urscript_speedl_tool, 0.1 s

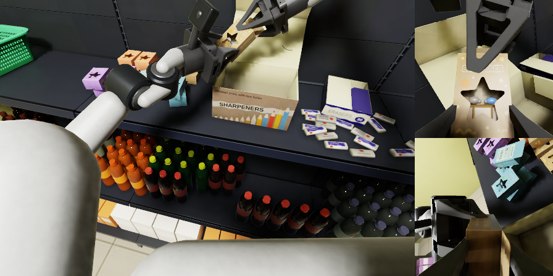R 82 170 501, -86 51 -2, 39 69 60, 28. L 49 197 478, 79 1 61, 59 29 -76, 44. Base. Camera 386, 0 73 69, 100 0 0

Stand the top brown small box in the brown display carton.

speedl(in_tool([-0.003, 0.003, 0.001, 0.00, 0.00, 0.00]), a=5) # right
rq_move(183) # right
speedl(in_tool([0.006, -0.002, 0.001, 0.00, 0.00, 0.00]), a=5) # left
rq_move(75) # left
set_base([0.000, 0.000, 0.00])
